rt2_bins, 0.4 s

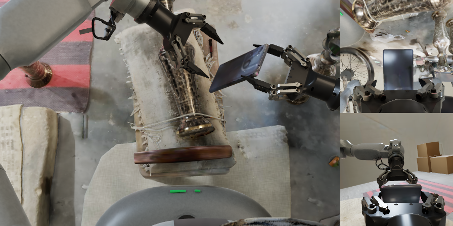R 438 -110 550, 36 93 -3, 92 -36 -15, 80. L 457 -37 513, -38 -80 -47, 93 -35 -14, 92. Camera 114 48 1273, 28 1 -96, 3 -100 0

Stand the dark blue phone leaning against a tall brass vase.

0 125 113 122 138 142 112 86 143 164 137 128 128 146 8
